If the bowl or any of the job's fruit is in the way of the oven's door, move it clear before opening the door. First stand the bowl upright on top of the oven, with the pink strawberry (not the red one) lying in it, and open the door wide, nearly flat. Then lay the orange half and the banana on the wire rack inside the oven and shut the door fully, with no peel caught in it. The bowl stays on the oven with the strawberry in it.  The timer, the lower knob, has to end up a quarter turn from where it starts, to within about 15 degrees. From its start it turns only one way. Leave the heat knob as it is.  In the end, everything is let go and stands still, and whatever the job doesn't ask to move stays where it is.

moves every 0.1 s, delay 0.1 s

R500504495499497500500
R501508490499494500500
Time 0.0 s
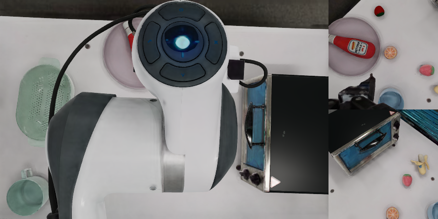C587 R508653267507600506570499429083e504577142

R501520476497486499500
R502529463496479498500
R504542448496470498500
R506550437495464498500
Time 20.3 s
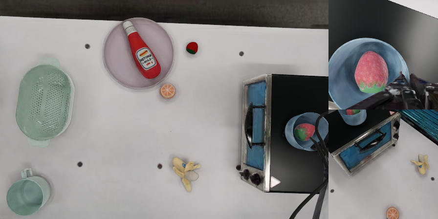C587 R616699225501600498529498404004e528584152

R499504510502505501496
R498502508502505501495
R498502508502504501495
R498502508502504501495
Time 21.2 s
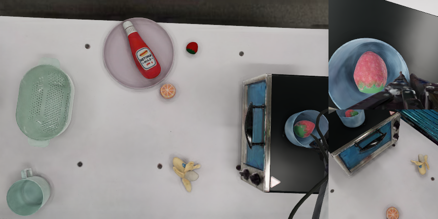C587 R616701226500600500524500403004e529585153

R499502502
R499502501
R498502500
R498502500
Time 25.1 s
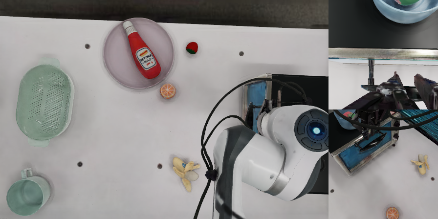C587 R579710243517599499497499400019e516580148

R498496498
R498497499
hold
hold
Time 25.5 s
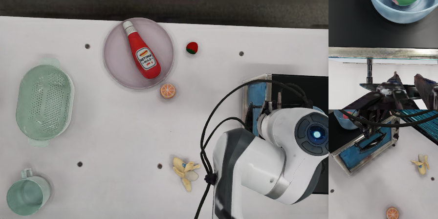C587 R579708242517599500497500400019e516579147

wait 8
R502508500
R503514500
R506524499
R509532500500501500500
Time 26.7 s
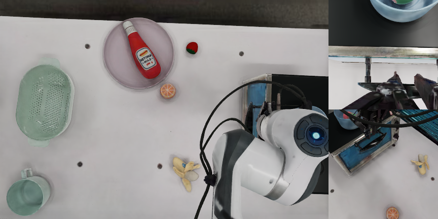C587 R578709242517599499497500400019e516579147

R510532500
R510527501
R507518502
R505509503
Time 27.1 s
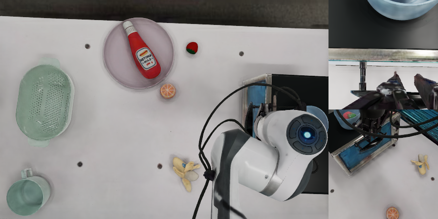C587 R580717241518598498497499400019e517581151

R497505503501501499500
R490504504501501496500
R473509504500501491500
R457513503500500487500
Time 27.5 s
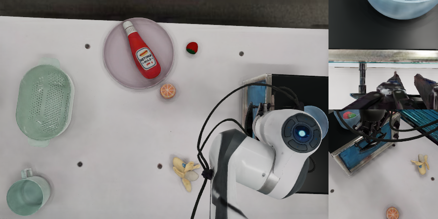C587 R580719241521598498496499400019e516581152

R445521503500500484500
R439527501501499484500
R444533499501499483500
R451539498501499483500
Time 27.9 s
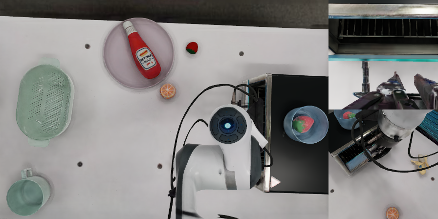C587 R565725243539592497496499400019e511582154

R463548500500500483500
R471556502499500483500
R482559503498501483500
R492557504497501482500
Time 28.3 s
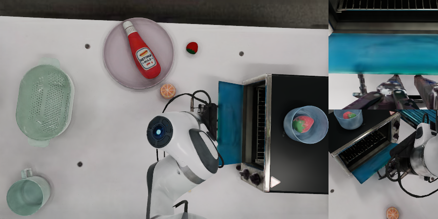C587 R550738241554584499497501400019e505585162

R502548507498501483500
R509540509498501484500
R513528509499501488500
R515518509499501490500
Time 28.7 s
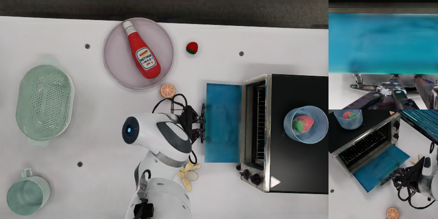C587 R545753241565576498497500400019e497595175

R515508508499501493500
R512502507499500495500
R509499505500500496500
R508498504500500497500
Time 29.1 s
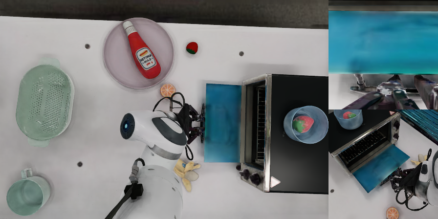C587 R547757242568573497496500400019e494600180

R507499502
R506499502
R505500502
R503501502
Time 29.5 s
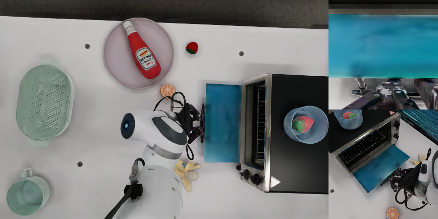C587 R549756242569572497496500400019e494600180

R502502501
R502502501
hold
hold
